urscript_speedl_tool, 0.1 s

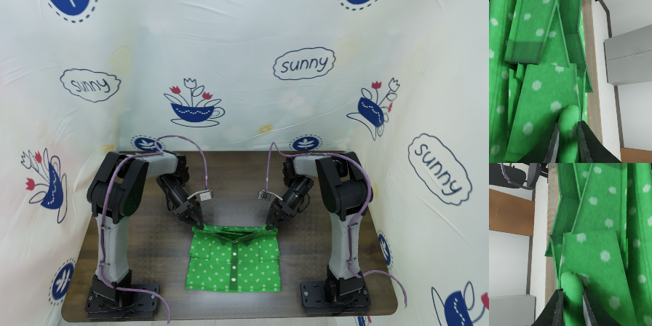R 99 798 291, -64 41 -65, 0 85 53, 12. L -120 797 292, 62 43 -65, -2 -82 -57, 12. Camera 880, 2 83 56, 100 -3 0

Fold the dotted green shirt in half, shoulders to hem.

speedl(in_tool([0.005, 0.030, -0.005, 0.03, -0.01, 0.04]), a=5) # right
rq_move(255) # right
speedl(in_tool([0.004, -0.030, -0.002, 0.00, 0.00, 0.00]), a=5) # left
rq_move(255) # left
